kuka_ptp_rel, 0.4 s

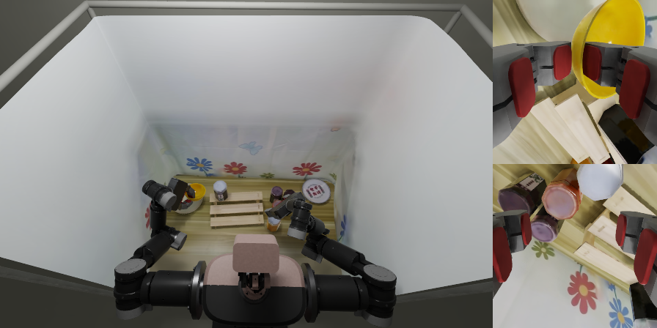R joints -48 120 -154 110 8 -139 38, 420 -126 208, 40 11 -91, -56 81 -15, 106. L joints -130 -97 110 -118 -13 135 -101, 474 345 152, 33 -15 -93, 86 -36 36, 15. Camera -84 18 1314, 57 2 -82, 2 -100 0

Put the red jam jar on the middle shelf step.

R: PTP_REL {A1 -3.93, A2 0.41, A3 -1.79, A4 -9.97, A5 -6.87, A6 5.53, A7 25.32}
R: GRIP(106.0)
L: PTP_REL {A1 9.34, A2 -5.53, A3 5.56, A4 7.39, A5 21.73, A6 -12.99, A7 -15.68}
L: GRIP(14.0)
